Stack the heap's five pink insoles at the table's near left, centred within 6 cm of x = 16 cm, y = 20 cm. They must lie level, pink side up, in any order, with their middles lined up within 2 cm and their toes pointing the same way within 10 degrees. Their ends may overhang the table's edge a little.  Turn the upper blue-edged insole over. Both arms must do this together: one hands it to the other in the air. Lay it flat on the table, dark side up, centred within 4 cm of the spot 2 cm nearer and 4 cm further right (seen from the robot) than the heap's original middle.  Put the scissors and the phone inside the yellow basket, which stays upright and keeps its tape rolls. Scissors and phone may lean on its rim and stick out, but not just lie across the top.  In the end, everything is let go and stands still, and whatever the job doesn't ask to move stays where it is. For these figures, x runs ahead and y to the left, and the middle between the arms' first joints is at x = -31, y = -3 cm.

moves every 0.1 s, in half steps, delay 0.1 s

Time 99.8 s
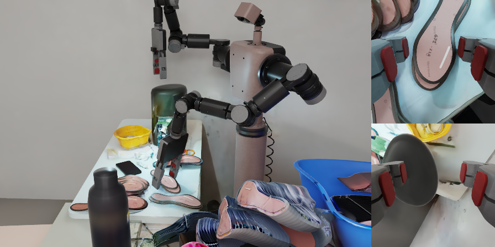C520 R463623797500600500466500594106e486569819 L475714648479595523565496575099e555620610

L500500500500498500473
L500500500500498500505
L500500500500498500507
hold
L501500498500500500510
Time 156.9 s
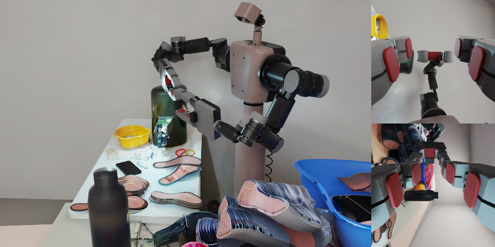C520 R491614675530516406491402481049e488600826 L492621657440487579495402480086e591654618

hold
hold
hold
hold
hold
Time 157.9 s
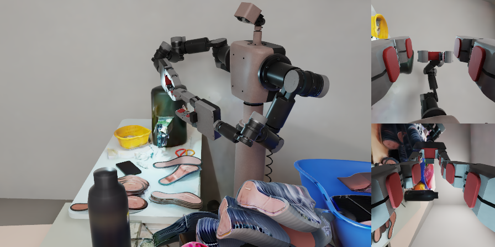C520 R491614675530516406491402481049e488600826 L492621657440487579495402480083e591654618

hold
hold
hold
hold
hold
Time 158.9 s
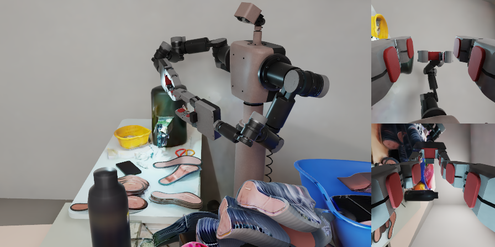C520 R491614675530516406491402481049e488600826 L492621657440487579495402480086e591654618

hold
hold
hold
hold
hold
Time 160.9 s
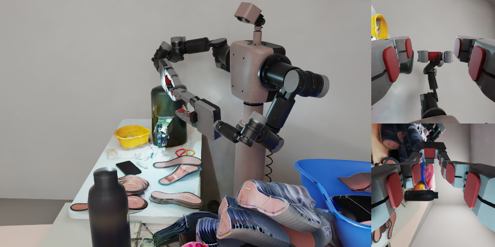C520 R491614675530516406491402481049e488600826 L492621657440487579495402480083e591654618

hold
hold
hold
hold
hold
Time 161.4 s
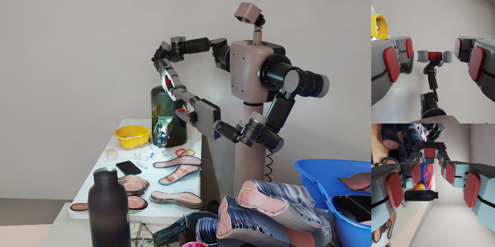C520 R491614675530516406491402481049e488600826 L492621657440487579495402480086e591654618

hold
hold
hold
hold
hold
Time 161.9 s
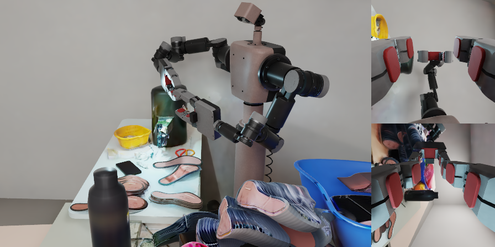C520 R491614675530516406491402481049e488600826 L492621657440487579495402480085e591654618

hold
hold
hold
hold
hold
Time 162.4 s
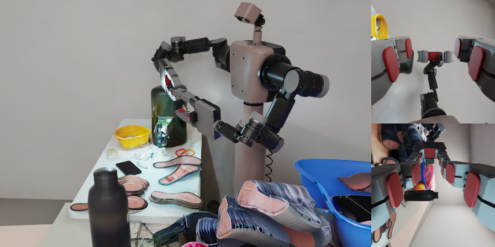C520 R491614675530516406491402481049e488600826 L492621657440487579495402480083e591654618

hold
hold
hold
hold
hold
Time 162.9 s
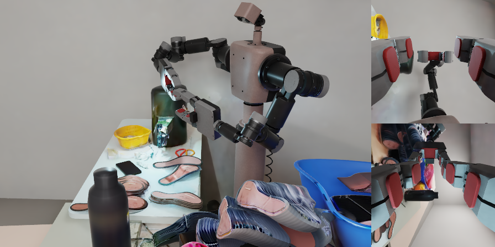C520 R491614675530516406491402481049e488600826 L492621657440487579495402480086e591654618

hold
hold
hold
hold
hold
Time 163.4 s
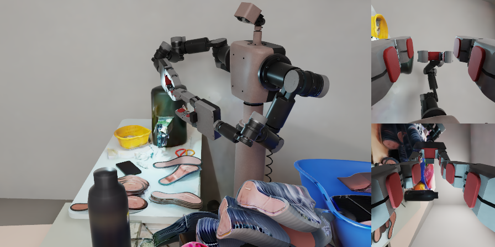C520 R491614675530516406491402481049e488600826 L492621657440487579495402480085e591654618

hold
hold
hold
hold
hold
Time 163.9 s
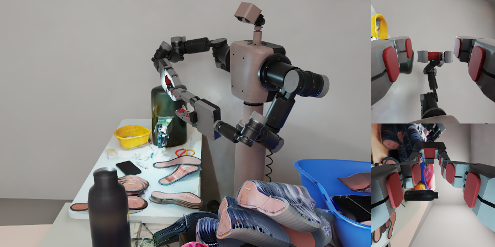C520 R491614675530516406491402481049e488600826 L492621657440487579495402480083e591654618

hold
hold
hold
hold
hold
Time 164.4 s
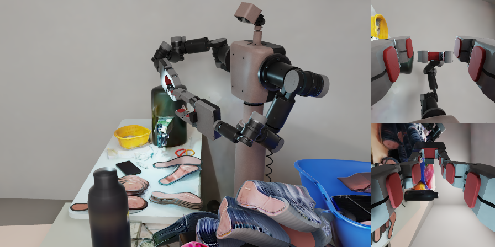C520 R491614675530516406491402481049e488600826 L492621657440487579495402480086e591654618

hold
hold
hold
hold
hold
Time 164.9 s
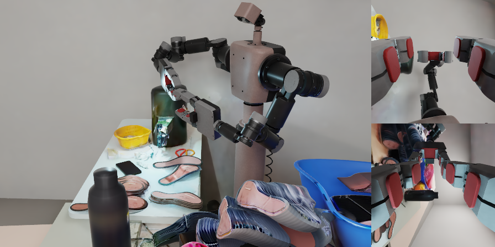C520 R491614675530516406491402481049e488600826 L492621657440487579495402480085e591654618

hold
hold
hold
hold
hold
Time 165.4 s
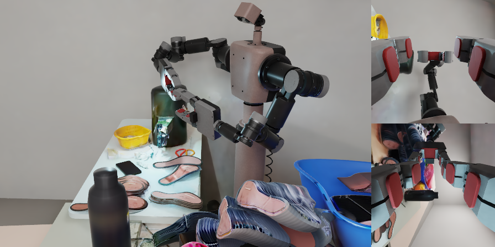C520 R491614675530516406491402481049e488600826 L492621657440487579495402480083e591654618

hold
hold
hold
hold
hold
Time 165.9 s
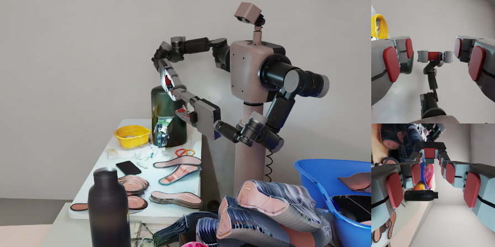C520 R491614675530516406491402481049e488600826 L492621657440487579495402480086e591654618

hold
hold
hold
hold
hold
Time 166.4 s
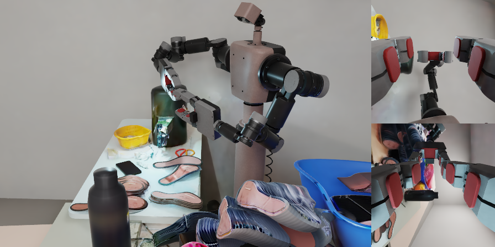C520 R491614675530516406491402481049e488600826 L492621657440487579495402480085e591654618

hold
hold
hold
hold
hold
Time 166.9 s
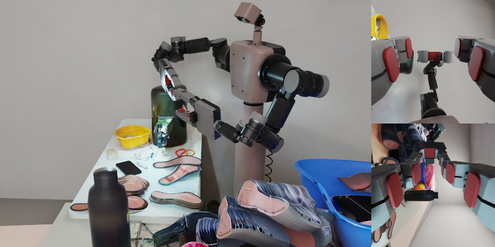C520 R491614675530516406491402481049e488600826 L492621657440487579495402480083e591654618

hold
hold
hold
hold
hold
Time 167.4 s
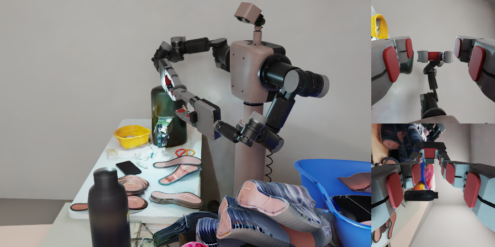C520 R491614675530516406491402481049e488600826 L492621657440487579495402480086e591654618

hold
hold
hold
hold
hold
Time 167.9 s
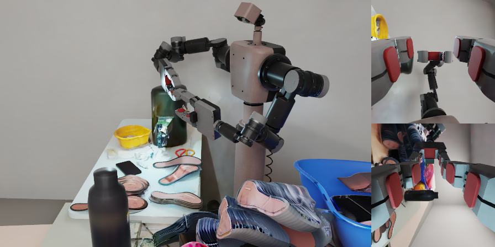C520 R491614675530516406491402481049e488600826 L492621657440487579495402480085e591654618

hold
hold
hold
hold
hold
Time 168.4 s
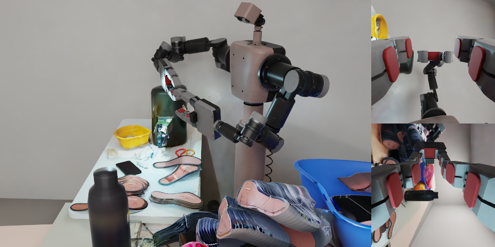C520 R491614675530516406491402481049e488600826 L492621657440487579495402480083e591654618

hold
hold
hold
hold
hold
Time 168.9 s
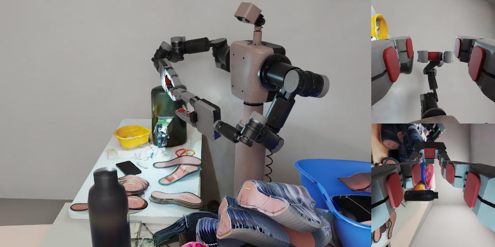C520 R491614675530516406491402481049e488600826 L492621657440487579495402480086e591654618

hold
hold
hold
hold
hold
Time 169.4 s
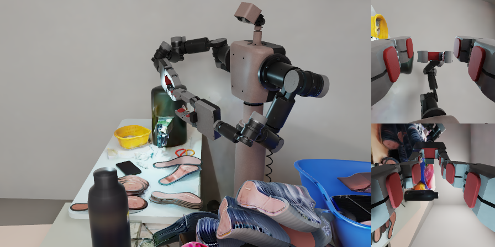C520 R491614675530516406491402481049e488600826 L492621657440487579495402480084e591654618

hold
hold
hold
hold
hold
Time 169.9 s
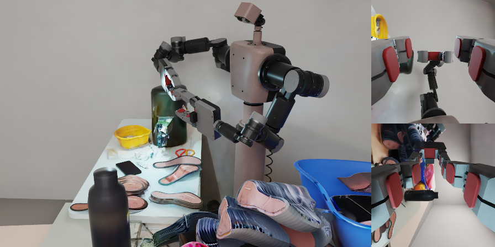C520 R491614675530516406491402481049e488600826 L492621657440487579495402480083e591654618

hold
hold
hold
hold
hold
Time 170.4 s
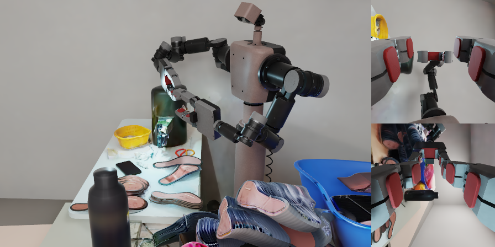C520 R491614675530516406491402481049e488600826 L492621657440487579495402480086e591654618

hold
hold
L499500497500500500505
hold
hold
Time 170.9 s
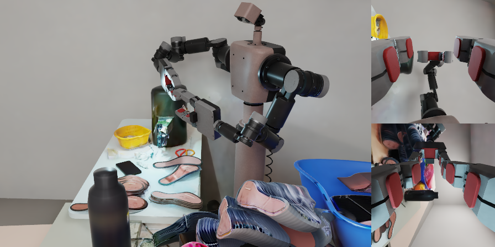C520 R491614675530516406491402481049e488600826 L492620657440487579495402480082e591654618

hold
hold
hold
hold
hold
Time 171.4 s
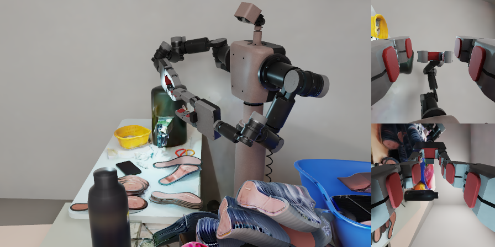C520 R491614675530516406491402481049e488600826 L492620657440487579495402480084e591654618

hold
hold
hold
hold
hold
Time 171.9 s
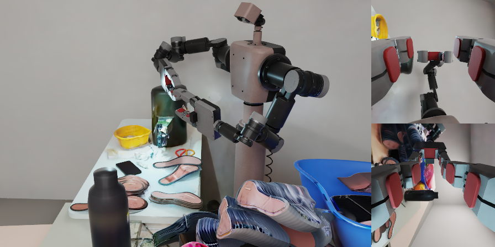C520 R491614675530516406491402481049e488600826 L492620657440487579495402480086e591654618

hold
hold
L499500502500500500505
hold
hold
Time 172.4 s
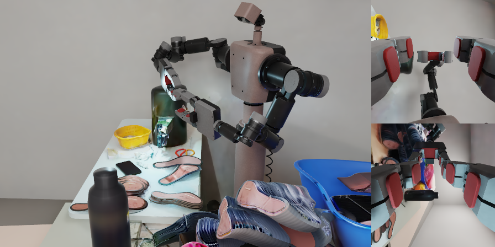C520 R491614675530516406491402481049e488600826 L492621657440487579495402480083e591654618

hold
hold
hold
hold
hold
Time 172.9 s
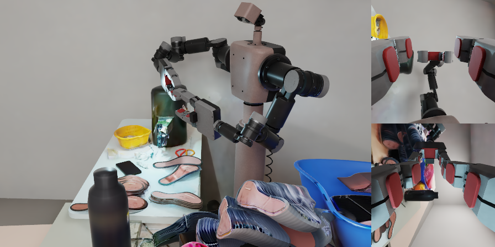C520 R491614675530516406491402481049e488600826 L492621657440487579495402480084e591654618

hold
hold
hold
hold
hold
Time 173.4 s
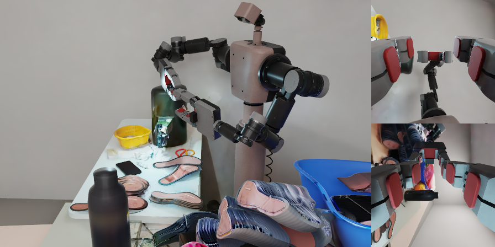C520 R491614675530516406491402481049e488600826 L492621657440487579495402480086e591654618

hold
hold
L501500498500500500505
hold
hold
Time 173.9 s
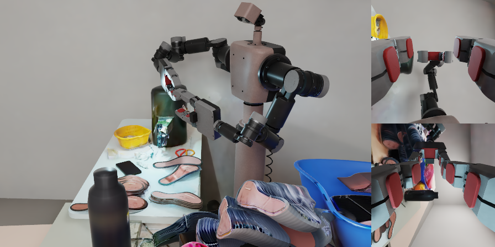C520 R491614675530516406491402481049e488600826 L492621657440487579495402480082e591654618

L500500500500500500506
hold
hold
hold
hold
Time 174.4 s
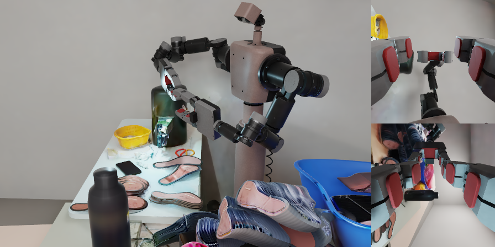C520 R491614675530516406491402481049e488600826 L492621657440487579495402480083e591654618

hold
hold
hold
hold
hold
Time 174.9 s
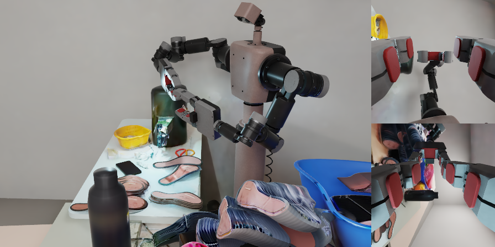C520 R491614675530516406491402481049e488600826 L492621657440487579495402480086e591654618

hold
hold
hold
hold
hold
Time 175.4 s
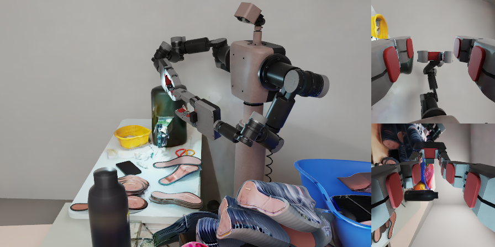C520 R491614675530516406491402481049e488600826 L492620657440487579495402480083e591654618

hold
hold
hold
hold
hold
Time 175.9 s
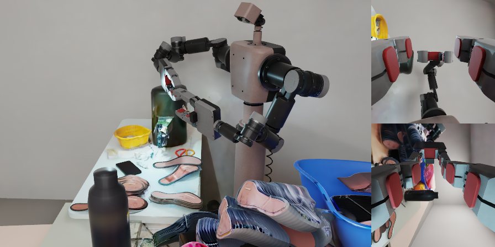C520 R491614675530516406491402481049e488600826 L492620657440487579495402480083e591654618

hold
hold
hold
hold
hold
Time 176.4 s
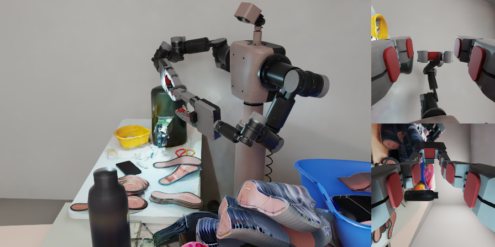C520 R491614675530516406491402481049e488600826 L492620657440487579495402480086e591654618

hold
hold
hold
hold
hold
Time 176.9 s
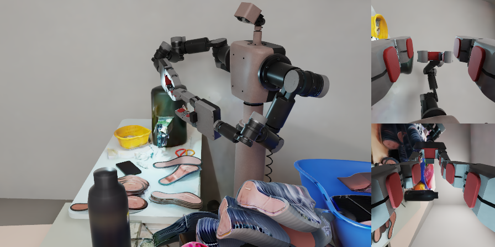C520 R491614675530516406491402481049e488600826 L492620657440487579495402480083e591654618

hold
hold
hold
hold
hold
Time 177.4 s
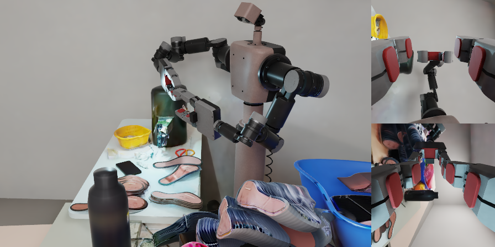C520 R491614675530516406491402481049e488600826 L492620657440487579495402480083e591654618

hold
hold
hold
hold
hold
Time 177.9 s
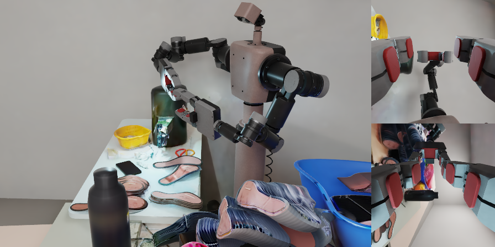C520 R491614675530516406491402481049e488600826 L492620657440487579495402480086e591654618

hold
hold
R501516503506498507540
R502528507512494515540
R504548512520490527519
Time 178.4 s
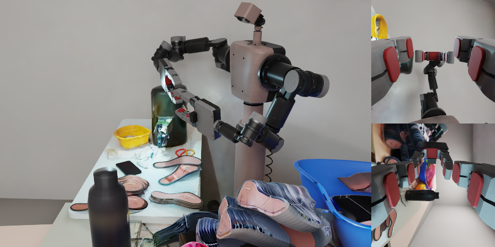C520 R492616676531519407495403478082e488598825 L492620657440487579495402480083e591654618

R507564515527486536506
R507572515532484541500
R509574516535484545500
R510578514533484544500
R507578515533484544500
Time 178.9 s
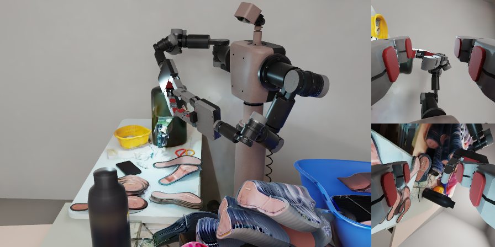C520 R493638680527559424537420452094e486585814 L492620657440487579495402480083e591654618

R509582510533484544500
R511588504532484541500
R512594496529484538500
R514600490527484536500
R509604486527486536500
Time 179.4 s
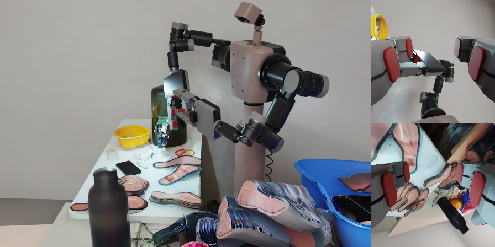C520 R496664682509585448568457441094e488577794 L492620657440487579495402480086e591654618

R514610484527486531500
R513610481525486530500
R513610481525486530500
R512594483522488527500
R512580485518490521500
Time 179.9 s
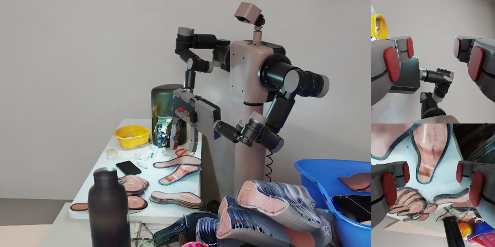C520 R497692677486594469582493443094e497582768 L492620657440487579495402480085e591654618

R510562491510494512500
R505546498504498506500
R503538499
R502536501
R502522501e497526503
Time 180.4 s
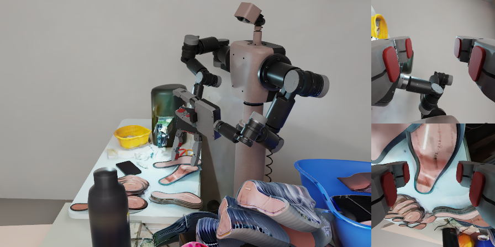C520 R498705676481595473583501445094e503590759 L492620657440487579495402480082e591654618

R502506501e496516505
hold
hold
hold
hold
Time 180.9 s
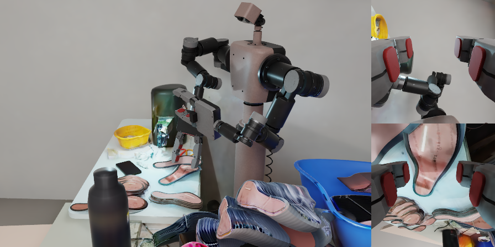C520 R499706676481595473583501445094e503592759 L492620657440487579495402480086e591654618

hold
hold
hold
hold
hold
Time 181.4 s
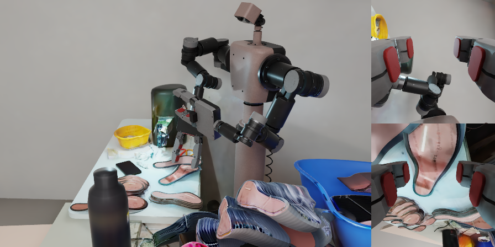C520 R499706676481595473583501445094e503592759 L492620657440487579495402480085e591654618

hold
hold
hold
hold
hold
